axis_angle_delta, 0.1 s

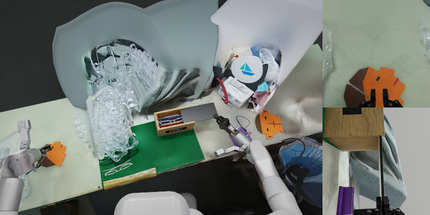R 514 -307 93, 78 62 1, 0 -1 100, 4. L 411 523 86, 48 13 -87, 27 -96 1, 12. Camera 73 -12 1133, 44 -2 -90, -6 -100 -1

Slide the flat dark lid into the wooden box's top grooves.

right position: -0.1 0.7 0.0; rotation: 0.24 -0.29 0.92 0.1; gripper: 0.0
left gripper: 1.1
